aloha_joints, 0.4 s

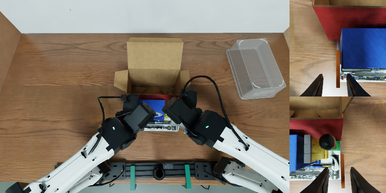R joints 52 73 60 -57 24 49, 225 -83 177, 53 -2 -85, -4 -100 -1, 26. L joints -48 64 50 -54 -24 -42, 215 116 165, 54 2 -84, -1 -100 -3, 29. Camera 32 53 820, 37 2 -93, 0 -100 -2
[-0.846, 1.119, 0.881, -0.938, -0.414, -0.725, 0.32, 0.899, 1.275, 1.046, -0.991, 0.424, 0.850, 0.28]

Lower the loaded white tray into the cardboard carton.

[-0.837, 1.105, 0.824, -0.878, -0.387, -0.700, 0.32, 0.896, 1.280, 0.968, -0.943, 0.406, 0.842, 0.28]
